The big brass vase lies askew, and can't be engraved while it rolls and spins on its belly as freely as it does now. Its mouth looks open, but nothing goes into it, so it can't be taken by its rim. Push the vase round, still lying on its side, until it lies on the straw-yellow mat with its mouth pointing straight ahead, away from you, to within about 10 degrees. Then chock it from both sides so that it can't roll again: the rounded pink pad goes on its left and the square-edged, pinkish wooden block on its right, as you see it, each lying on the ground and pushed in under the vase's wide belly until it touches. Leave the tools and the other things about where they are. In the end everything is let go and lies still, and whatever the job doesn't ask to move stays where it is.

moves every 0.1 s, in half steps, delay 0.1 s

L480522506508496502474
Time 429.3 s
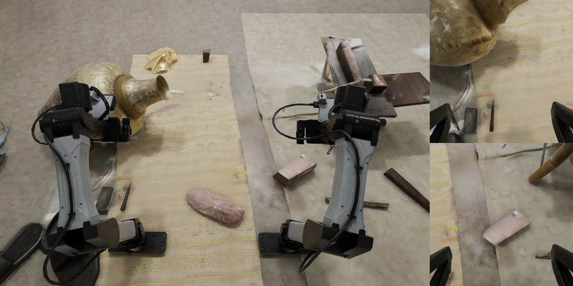C559 R580663356501588547600500498098 L426661358502587550600499497099

L460544512517494501474
L454550511520494501486
L451540520530494502473
L452532532538498504473
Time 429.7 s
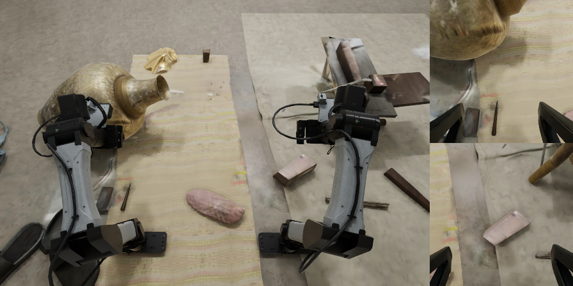C559 R580663356501588547600500498098 L420671357499586551600499502067

L456528531537498505486
L454528535537498505472
L452528539540498507473
L454526535538498506486
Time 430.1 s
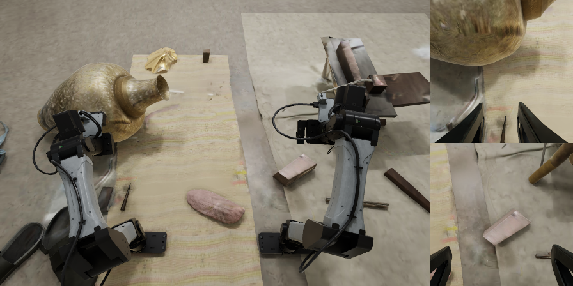C559 R580663356501588547600500498098 L412680359496579561600499508027

L457524536536500507488
L462514540536502507488
L465512538533502507494
L477500530528502506500
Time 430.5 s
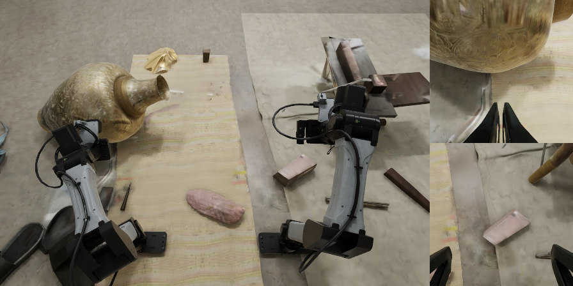C559 R580663356501588547600500498098 L405689362492571570599499512007

L483494528525502505493
L485496524522502505494
L484504520518500502500
L487506516516500502500
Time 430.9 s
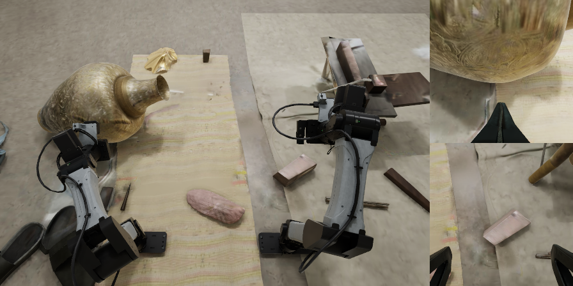C559 R580663356501588547600500498098 L402691365490565576599501512000

L489504517513500501500
L491506515512500500500
L490510514511500498500
L489512512511500498500
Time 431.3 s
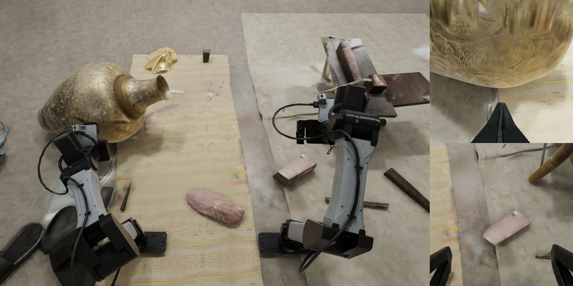C559 R580663356501588547600500498098 L401693367489561578599502513000

L492508510509500499500
L496500508507500500500
L499496506506500498500
L499496506
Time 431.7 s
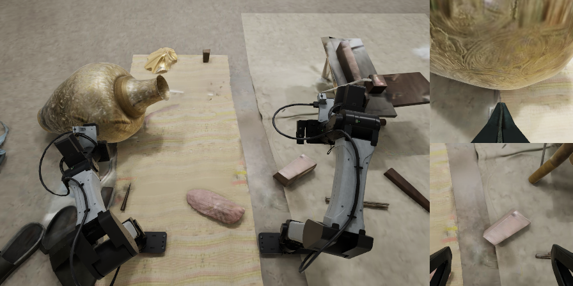C559 R580663356501588547600500498098 L399695367488559580599502513000

hold
hold
hold
hold
